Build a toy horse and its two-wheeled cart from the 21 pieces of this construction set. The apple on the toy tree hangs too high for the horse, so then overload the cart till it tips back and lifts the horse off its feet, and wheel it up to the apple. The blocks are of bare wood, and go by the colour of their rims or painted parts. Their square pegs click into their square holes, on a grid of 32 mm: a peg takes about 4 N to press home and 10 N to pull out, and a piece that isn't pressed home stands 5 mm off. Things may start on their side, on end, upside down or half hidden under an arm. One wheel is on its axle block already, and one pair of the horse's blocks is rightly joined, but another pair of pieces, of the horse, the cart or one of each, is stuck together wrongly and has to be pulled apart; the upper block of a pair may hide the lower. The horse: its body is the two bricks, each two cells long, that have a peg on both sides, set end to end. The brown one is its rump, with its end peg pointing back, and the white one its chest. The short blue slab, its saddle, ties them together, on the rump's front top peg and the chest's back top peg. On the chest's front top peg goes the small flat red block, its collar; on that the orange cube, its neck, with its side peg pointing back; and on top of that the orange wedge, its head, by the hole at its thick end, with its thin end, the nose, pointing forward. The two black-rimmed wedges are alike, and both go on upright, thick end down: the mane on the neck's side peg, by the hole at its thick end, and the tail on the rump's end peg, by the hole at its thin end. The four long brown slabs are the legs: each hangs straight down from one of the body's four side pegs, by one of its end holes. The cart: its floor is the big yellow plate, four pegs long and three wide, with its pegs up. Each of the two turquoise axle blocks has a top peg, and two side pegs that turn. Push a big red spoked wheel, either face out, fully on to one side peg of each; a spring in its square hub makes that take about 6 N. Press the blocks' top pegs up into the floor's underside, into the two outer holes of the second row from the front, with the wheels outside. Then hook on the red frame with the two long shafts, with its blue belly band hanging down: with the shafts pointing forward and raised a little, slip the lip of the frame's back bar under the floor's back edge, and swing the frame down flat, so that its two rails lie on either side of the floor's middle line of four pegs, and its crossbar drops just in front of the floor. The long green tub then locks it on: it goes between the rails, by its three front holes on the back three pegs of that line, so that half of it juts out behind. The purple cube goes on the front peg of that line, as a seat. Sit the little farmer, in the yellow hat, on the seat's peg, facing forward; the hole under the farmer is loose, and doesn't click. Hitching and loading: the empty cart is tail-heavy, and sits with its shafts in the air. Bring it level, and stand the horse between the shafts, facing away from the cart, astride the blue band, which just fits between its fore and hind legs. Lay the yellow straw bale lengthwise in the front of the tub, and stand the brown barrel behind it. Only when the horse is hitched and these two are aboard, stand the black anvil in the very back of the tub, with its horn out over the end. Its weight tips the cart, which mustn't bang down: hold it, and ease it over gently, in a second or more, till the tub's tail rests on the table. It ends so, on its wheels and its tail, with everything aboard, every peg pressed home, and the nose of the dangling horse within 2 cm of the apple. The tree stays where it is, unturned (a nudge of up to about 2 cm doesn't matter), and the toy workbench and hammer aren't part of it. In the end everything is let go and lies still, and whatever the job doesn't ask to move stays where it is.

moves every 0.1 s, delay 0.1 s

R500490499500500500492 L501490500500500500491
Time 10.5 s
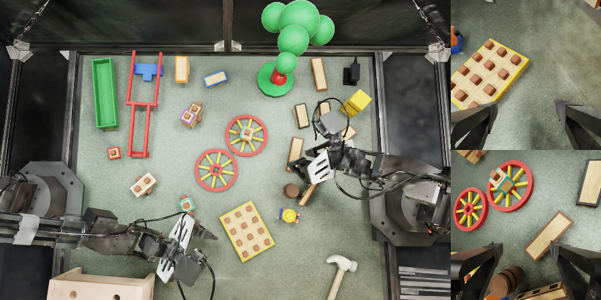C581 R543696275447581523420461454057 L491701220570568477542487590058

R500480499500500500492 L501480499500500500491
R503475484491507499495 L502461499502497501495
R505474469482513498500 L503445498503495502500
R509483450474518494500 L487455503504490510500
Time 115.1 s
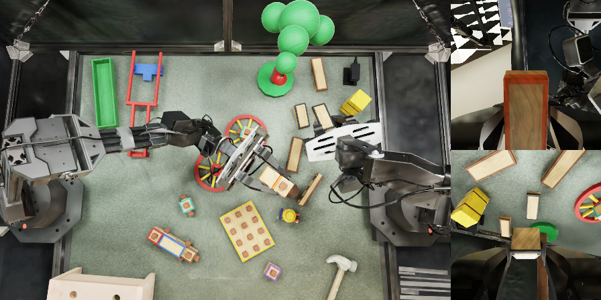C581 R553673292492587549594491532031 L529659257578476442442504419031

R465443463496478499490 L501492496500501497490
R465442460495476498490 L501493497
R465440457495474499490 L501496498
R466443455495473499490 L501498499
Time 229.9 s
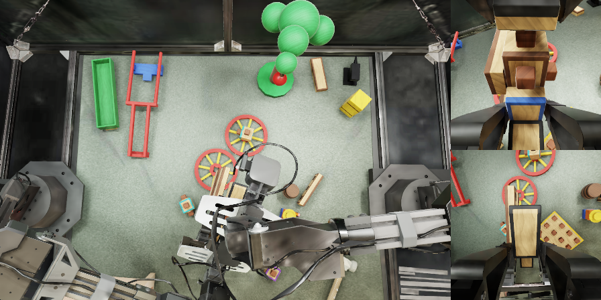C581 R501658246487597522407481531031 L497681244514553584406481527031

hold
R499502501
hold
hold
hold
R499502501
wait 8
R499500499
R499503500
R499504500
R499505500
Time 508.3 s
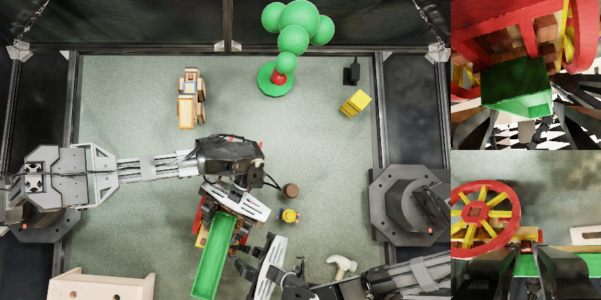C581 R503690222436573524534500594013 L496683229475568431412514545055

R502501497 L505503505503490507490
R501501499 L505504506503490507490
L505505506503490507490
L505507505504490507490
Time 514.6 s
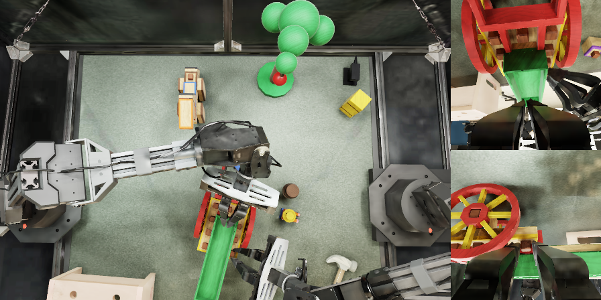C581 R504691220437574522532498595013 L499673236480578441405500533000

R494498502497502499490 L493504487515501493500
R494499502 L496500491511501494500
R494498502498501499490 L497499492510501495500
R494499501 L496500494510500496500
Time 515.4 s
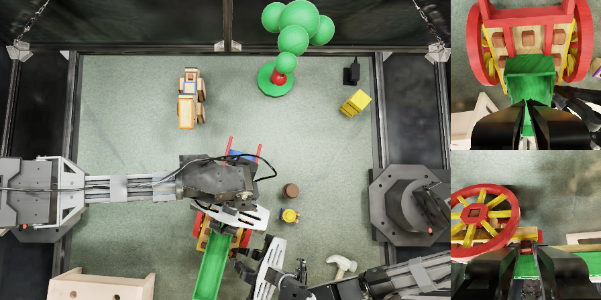C581 R503691220440577521532500595013 L496679233485591462405498532000

R494499502 L497498494506501496500
R495499504 L498497495505501497500
R496499503 L499496495503501497500
R497499503 L500494496502501498500
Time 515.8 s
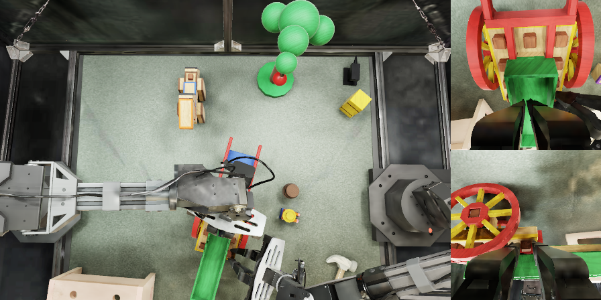C581 R502691220440577520533500594013 L495681232487593467405498532000

R498500502 L500494496
L500494496
L501493496501502497500
L500495497
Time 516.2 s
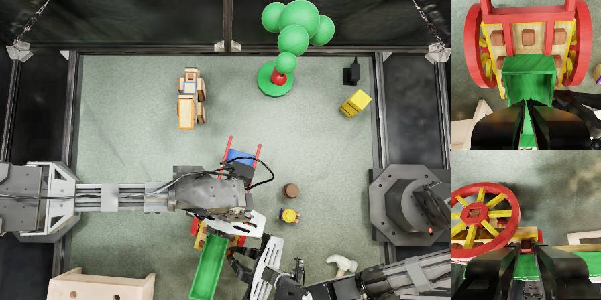C581 R502691221440578521533500594013 L495680232488594468405498532000

L500497498
hold
hold
hold
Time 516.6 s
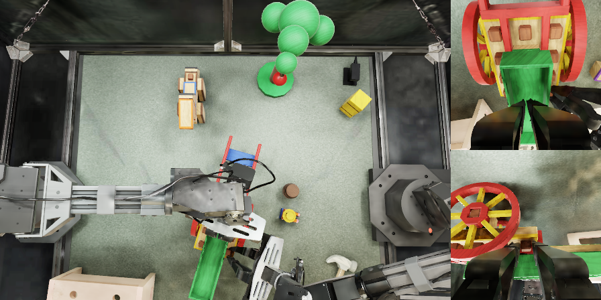C581 R502691221440578521533500594013 L495679231489594469405499533000

hold
L500503499
L500506499
L500507499
L500509499
L499509499
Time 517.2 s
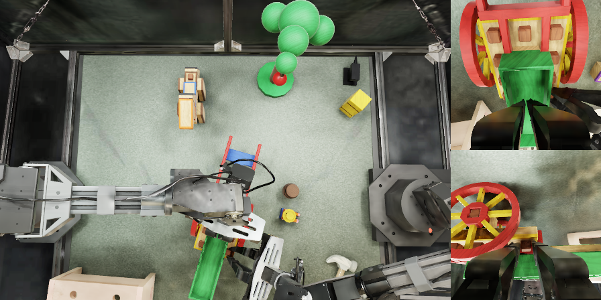C581 R502691221440577521533500594013 L495680231489594469406500533000

L499510498
L499510498
L499511498
L500511498
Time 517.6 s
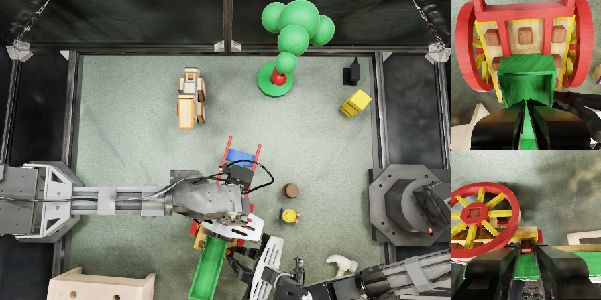C581 R502691221440577521533500594013 L495683230489594469406500533000

L500511499
L499512499
L498512500500500503500
L499512501
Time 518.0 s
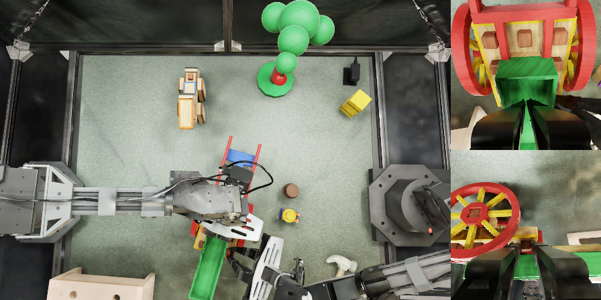C581 R502691221440577521533500594013 L495685230490595469406501533000

L498514500500500503500
L498516501501500503500
L498516502501500503500
L498516502501500504500
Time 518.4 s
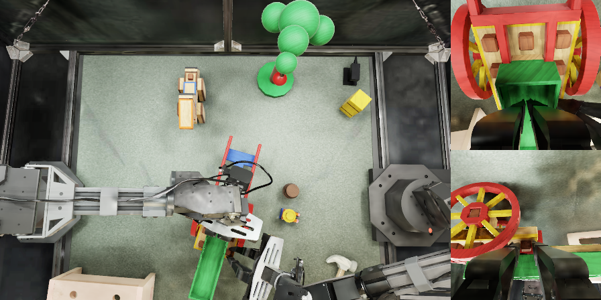C581 R502691221440577521533500594013 L495687231489595470406500533000

L498516502501500504500
L498516502501500504500
L497518502501500504500
L498520503501500504500
L497523503501500505500
L497524505502499505500
L497526505502499505500
L497528505502500505500
L496531506502500506500
L496530505502500506500
L497529505502499506500
L496529506503499506500
L496530505502499506500
L496530505502500506500
L496530505502500506500
L496529506503499506500
L496530505502499506500
L497522504502500504500
L497513503501500503500
L498507501501500501500
L499502501500500500500
L499498501
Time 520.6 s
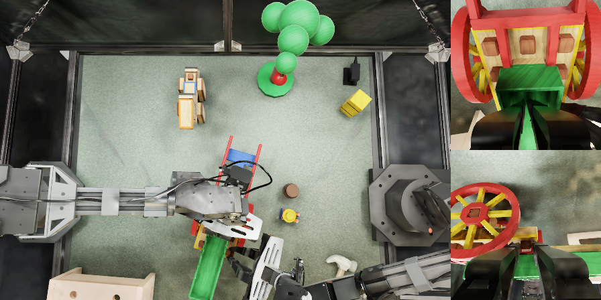C581 R502691220440577521533500594013 L495687231489595470406500533000

L499494501
L499485501
L501478501
L503471501
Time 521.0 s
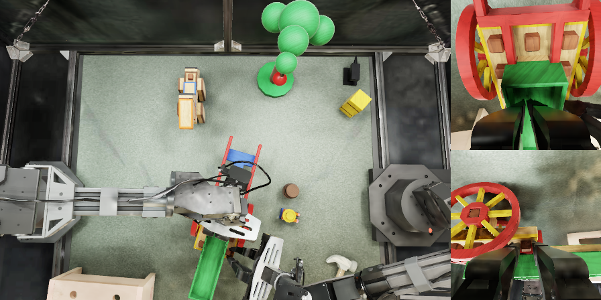C581 R502691220440577521533500594013 L493684231487595470406498534000

L504469500
L504478501
L504488501
L504494500
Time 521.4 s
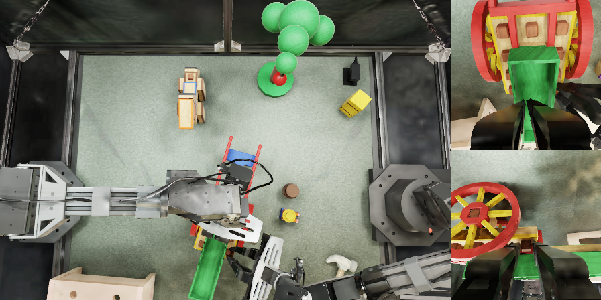C581 R502691220440577521533500594013 L493678231487595470406498534000

L504496500
L504496500
L504497501
L503497500
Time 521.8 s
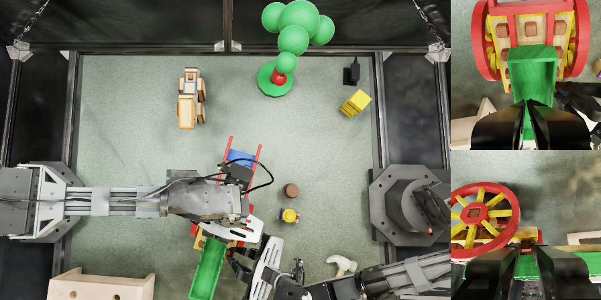C581 R502691220440577521533500594013 L494677231488595470406499534000

hold
hold
hold
hold
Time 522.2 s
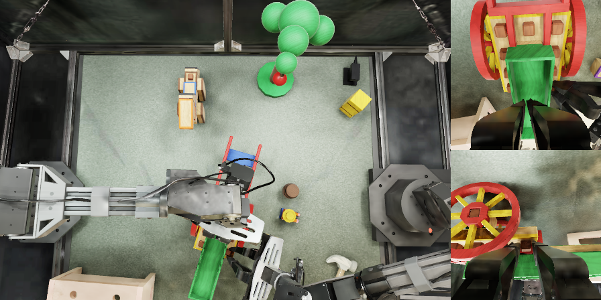C581 R502691220440577521533500594013 L494676231489595470406499533000

hold
L499491501500500500540
L499480502500500500540
L491469519500498500534
L484463537500496500515
L479465560500493500505
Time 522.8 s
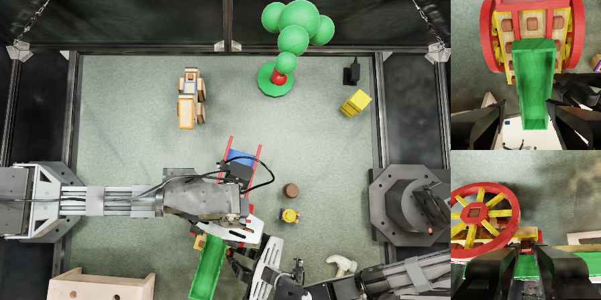C581 R502691220440577521533500594013 L492668234488595470406498533044

L477471574500491500500
L476480580500490500500
L475486579499490501500
L477493579499490501500
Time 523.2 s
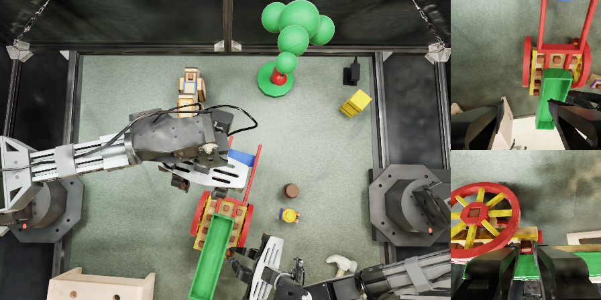C581 R502691220440577521533500594013 L485659260492595469403499522045

L479497579499490501500
L483503580499489500500
L485511581499489501500
L488519576499491500500
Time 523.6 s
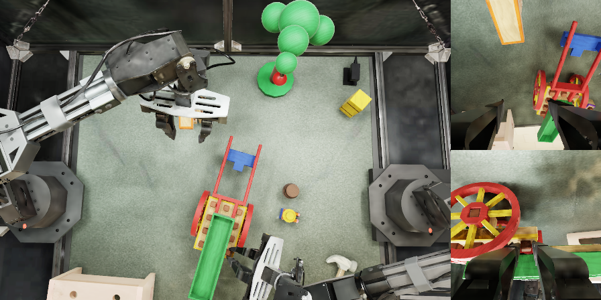C581 R502691220440577521533500594013 L479658288496595468401500510045

L489525572499492500500
L492529559499493500500
L494531547499495501500
L496534529499497501500
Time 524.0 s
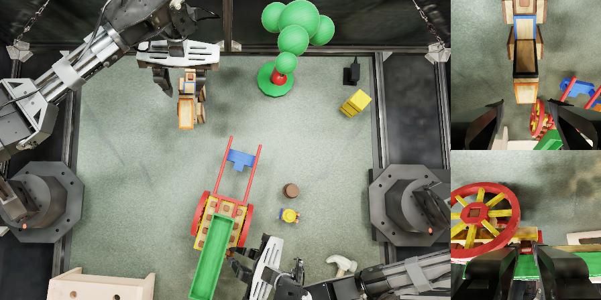C581 R502691220440577521533500594013 L477666309500594467400500501045

L498535515
L498526507
L497518502
L496511502
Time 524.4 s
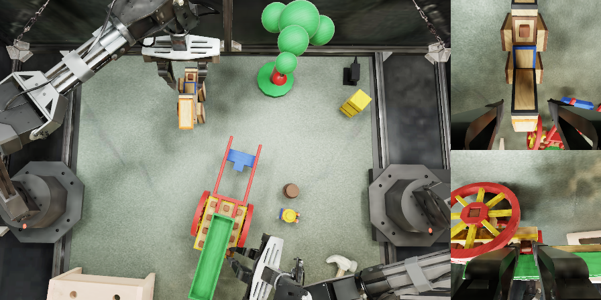C581 R502691220440577521533500594013 L478672313501595468400501500045

L496509501
L495509501
L495508501
L496507502
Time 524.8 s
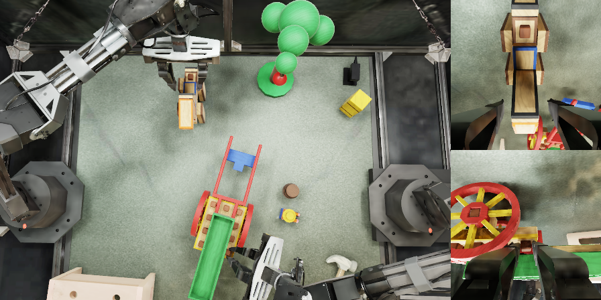C581 R502691220440577521533500594013 L477673312500594467400500501045

L497504502
L499502501
hold
hold
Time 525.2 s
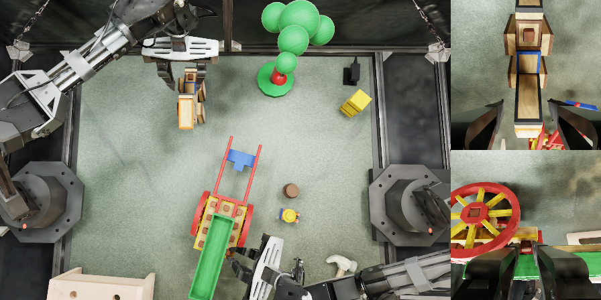C581 R502691220440577521533500594013 L477675313500594467400500500045

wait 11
R500499499499501500490
R499499499499503500490
R498500501499504500490
R497500501499504500490
R497501500500503500490
R497501500500503500490
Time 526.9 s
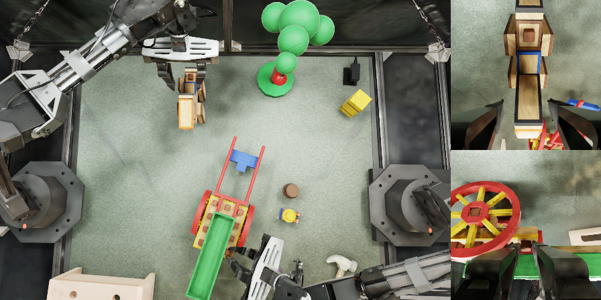C581 R501690221441578522537502593013 L477675313500594467400500500045

R497502499500503500490
R497502498500503500490
R497502498
R498502497
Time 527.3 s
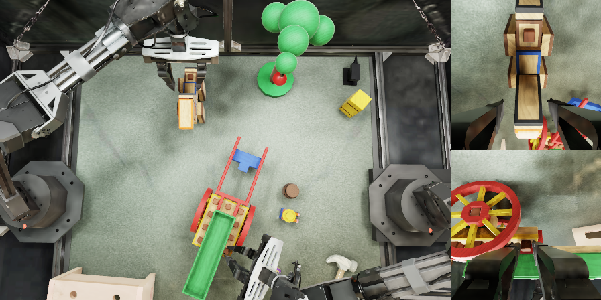C581 R501690221441578524541503591013 L477675313500594467400500500045

R499503497
R499503497
R500503497
R500502498
R500502499
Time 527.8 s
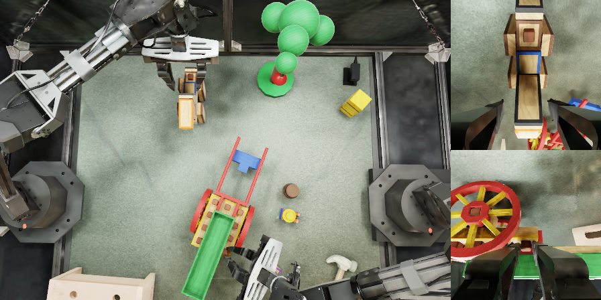C581 R500690221441577524541503591013 L477675313500594467400500500045

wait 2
R501502501
hold
L500505500
L500510499
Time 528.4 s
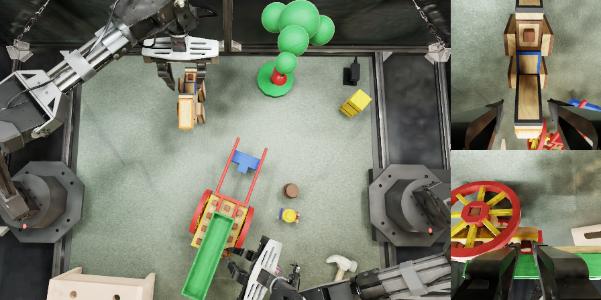C581 R500690220441577524541503591013 L477675313500594467400500500045

L500515499
L499517499
L500516500
L500517500
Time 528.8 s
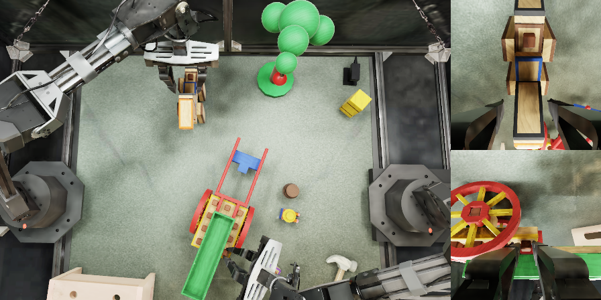C581 R500690220441577524541503591013 L477680313500594467400500500045

L500518500
L499519500
L500517500
L500516500
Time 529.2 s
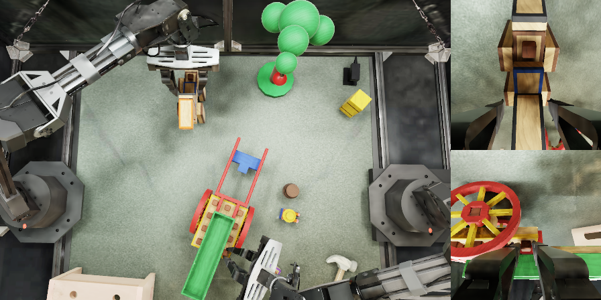C581 R500690220441577524541503591013 L477685313500594467400500500045

L499512500
L499511500
L499510500
L499510500
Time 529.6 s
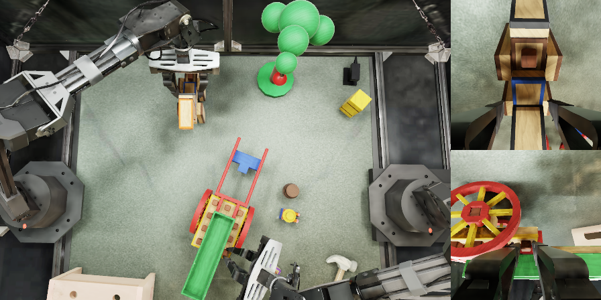C581 R500690220441577524541503591013 L477689313500594467400500500045

L499510500
L499509500
L499508500
L499506500
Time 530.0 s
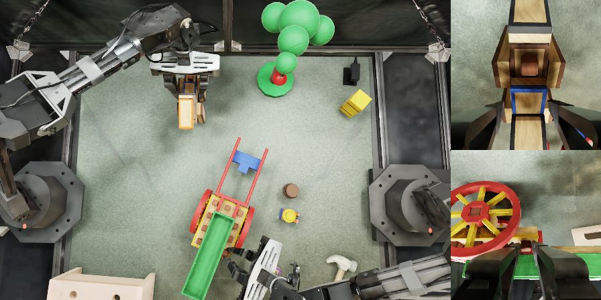C581 R500690220441577524541503591013 L477691313500594467400500500045

L499504500
L500503500
L500502500
hold
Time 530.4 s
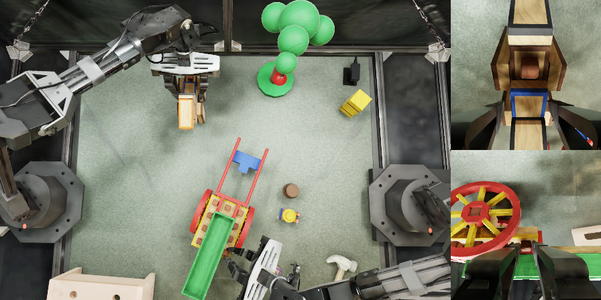C581 R500690220442577524541503591013 L477692313500594467400500500045

hold
hold
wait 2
L500500500500500500460
L500500500500500500460
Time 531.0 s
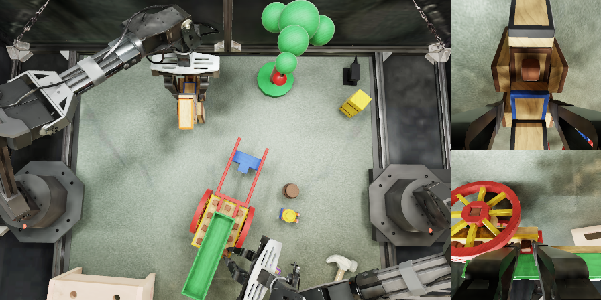C581 R500690220442577524541502591013 L477692313500594467400500500031

L500500500500500500469
L499500500500500500470
L500500500500500500470
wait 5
L500491500
L500482500
